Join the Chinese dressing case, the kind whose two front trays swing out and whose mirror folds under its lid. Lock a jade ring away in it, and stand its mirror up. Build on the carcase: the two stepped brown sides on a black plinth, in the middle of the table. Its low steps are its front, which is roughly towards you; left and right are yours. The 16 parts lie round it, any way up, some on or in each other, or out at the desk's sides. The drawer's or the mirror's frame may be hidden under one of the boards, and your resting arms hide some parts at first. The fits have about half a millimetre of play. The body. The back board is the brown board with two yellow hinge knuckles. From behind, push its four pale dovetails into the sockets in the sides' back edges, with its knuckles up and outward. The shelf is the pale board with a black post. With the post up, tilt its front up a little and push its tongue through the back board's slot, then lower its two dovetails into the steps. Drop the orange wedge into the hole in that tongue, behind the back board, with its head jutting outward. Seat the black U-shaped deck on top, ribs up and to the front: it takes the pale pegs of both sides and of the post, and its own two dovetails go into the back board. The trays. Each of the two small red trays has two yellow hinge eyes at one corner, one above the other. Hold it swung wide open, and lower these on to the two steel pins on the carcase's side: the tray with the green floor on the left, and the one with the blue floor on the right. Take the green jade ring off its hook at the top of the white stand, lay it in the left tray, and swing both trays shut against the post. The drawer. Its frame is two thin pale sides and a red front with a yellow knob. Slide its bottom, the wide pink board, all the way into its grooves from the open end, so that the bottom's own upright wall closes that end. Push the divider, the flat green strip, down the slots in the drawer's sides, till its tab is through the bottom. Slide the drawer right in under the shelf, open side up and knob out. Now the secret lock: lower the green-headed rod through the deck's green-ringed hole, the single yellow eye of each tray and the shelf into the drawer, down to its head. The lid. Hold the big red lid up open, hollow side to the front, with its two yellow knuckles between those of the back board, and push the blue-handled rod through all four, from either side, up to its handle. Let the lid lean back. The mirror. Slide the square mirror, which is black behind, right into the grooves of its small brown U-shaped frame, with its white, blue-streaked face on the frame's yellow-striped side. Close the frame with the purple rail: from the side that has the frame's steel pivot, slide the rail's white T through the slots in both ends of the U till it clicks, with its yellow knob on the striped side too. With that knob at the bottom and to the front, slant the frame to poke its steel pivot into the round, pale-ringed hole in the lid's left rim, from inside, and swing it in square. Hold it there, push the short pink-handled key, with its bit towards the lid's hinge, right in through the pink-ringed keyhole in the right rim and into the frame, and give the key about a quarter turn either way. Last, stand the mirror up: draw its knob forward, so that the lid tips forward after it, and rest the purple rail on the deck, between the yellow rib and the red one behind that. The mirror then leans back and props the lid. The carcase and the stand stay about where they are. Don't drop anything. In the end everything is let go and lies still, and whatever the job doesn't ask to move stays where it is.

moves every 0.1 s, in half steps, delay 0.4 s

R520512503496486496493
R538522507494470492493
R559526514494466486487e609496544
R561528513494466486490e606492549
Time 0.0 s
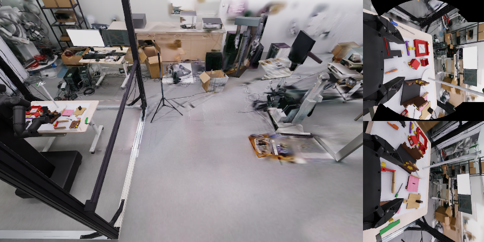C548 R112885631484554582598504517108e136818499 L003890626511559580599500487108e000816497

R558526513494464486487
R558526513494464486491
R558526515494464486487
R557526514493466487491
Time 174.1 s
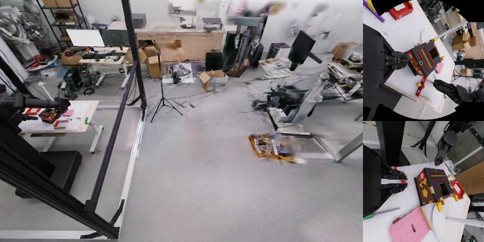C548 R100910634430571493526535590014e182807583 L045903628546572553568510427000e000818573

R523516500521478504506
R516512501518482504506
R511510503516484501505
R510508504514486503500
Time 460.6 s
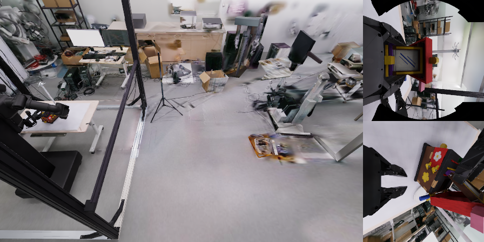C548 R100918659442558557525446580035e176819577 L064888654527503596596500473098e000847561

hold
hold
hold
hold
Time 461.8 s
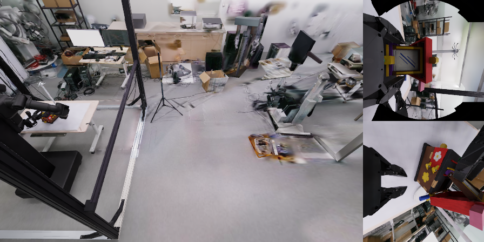C548 R100918659442558557525446580035e176819577 L064888654527503596596500473108e000848561

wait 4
L494500477
L489498458
L487502451
L493502470
L496500476
L493498476
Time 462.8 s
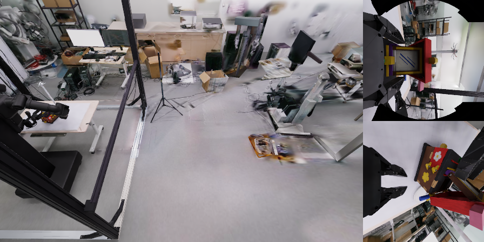C548 R100918659442558557525446580035e176819577 L062888651527502596596500473109e000847560

L493502473
L494502477
L496500482
L497500483
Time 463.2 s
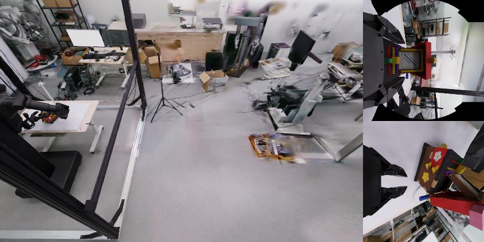C548 R100918659442558557525446580035e176819577 L061888645527503596596500473109e000846557

L496500482
L496500482
L496500487
L499500493
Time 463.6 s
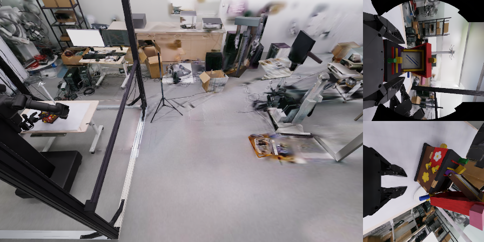C548 R100918659442558557525446580035e176819577 L060888642527503596596500473109e000846555

hold
hold
hold
hold
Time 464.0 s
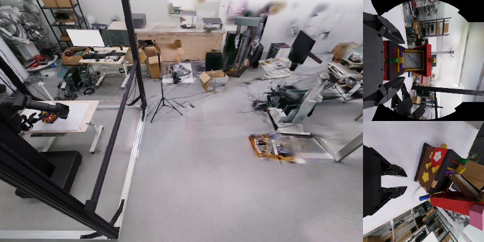C548 R100918659442558557525446580035e176819577 L060888640527503596596500473109e000846555

hold
hold
hold
hold
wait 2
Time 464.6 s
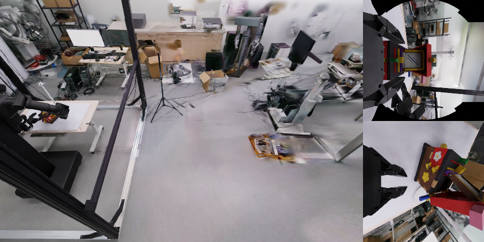C548 R100918659442558557525446580035e176819577 L060888640527503596596500473109e000846554

hold
hold
hold
hold
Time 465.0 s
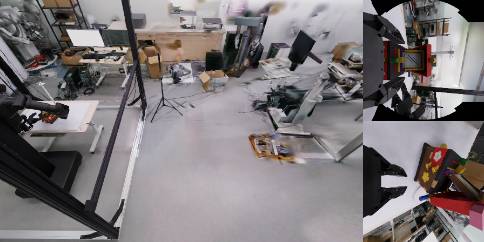C548 R100918659442558557525446580035e176819577 L060888640527503596596500473109e000846554

done
